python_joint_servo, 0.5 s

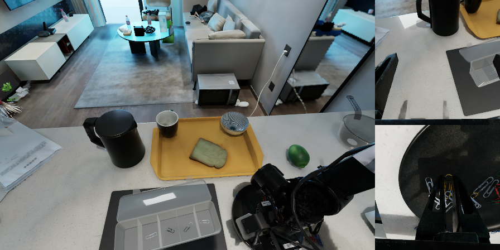R joints 29 118 -52 8 -6 -72, 262 -182 48, -3 2 -100, 98 17 -3, 8. L joints 0 1 0 -4 -4 7, 148 322 285, 96 -8 -26, -10 -99 -8, 101. Camera 170 37 573, 68 -1 -74, 0 -100 0
right.servo_j([0.509, 2.067, -0.899, 0.147, -0.099, -1.254])
right.gripper.move(0.008)
left.servo_j([0.002, 0.022, 0.005, -0.067, -0.071, 0.119])
left.gripper.move(0.101)

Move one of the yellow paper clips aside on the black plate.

right.servo_j([0.505, 2.151, -0.914, 0.074, -0.096, -1.271])
right.gripper.move(0.000)
left.servo_j([0.000, 0.019, 0.005, -0.057, -0.071, 0.119])
